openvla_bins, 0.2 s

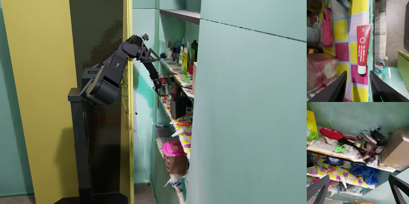R 12 -223 1484, 92 30 25, 24 7 -97, 99. L 75 -52 2240, 39 92 6, -92 39 3, 38. Camera 758, 0 -94 -34

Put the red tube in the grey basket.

128 128 128 128 128 128 253 128 132 129 128 127 128 99
